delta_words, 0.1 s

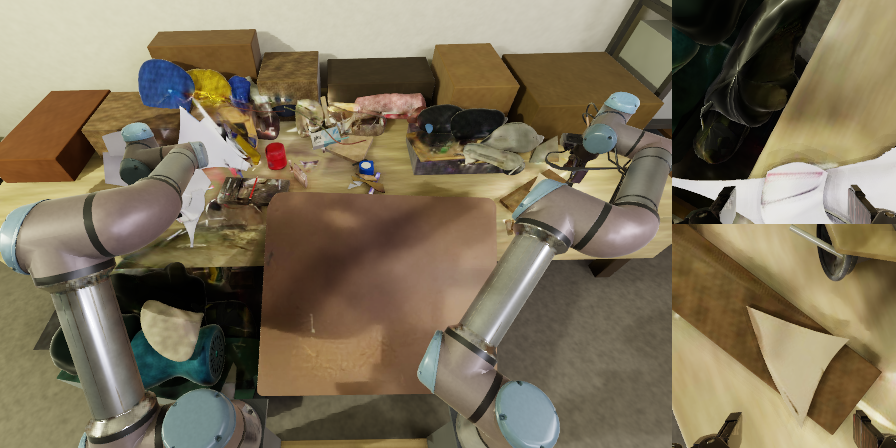R 811 843 885, 4 100 8, 34 -8 94, 88. L -576 870 779, 1 100 -6, -47 6 88, 88. Camera 922, -2 78 63, 100 2 0

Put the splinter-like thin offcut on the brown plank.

R left 3 up 21 near 8 tipaway 0 L right 0
